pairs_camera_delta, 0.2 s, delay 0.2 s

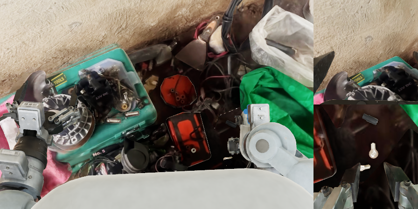R 219 110 1143, -2 10 99, 100 -2 3, 35. L -220 -45 898, 9 -81 57, 100 8 -5, 101. Camera 1207, 0 -32 -95

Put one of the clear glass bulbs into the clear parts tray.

R: position x=+3 y=+2 z=+20 rotation rx=-1.8 ry=+0.6 rz=-0.3 grip=-1
